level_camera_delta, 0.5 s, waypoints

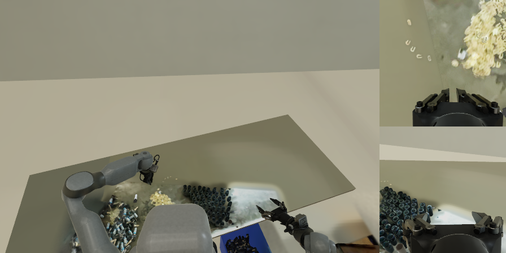R 375 997 351, -34 58 74, 91 1 41, 89. L -278 1185 549, 0 100 -1, -28 -1 -96, 16. Camera 1236, -1 75 67, 100 1 0

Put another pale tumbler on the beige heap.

L566517530500493500500
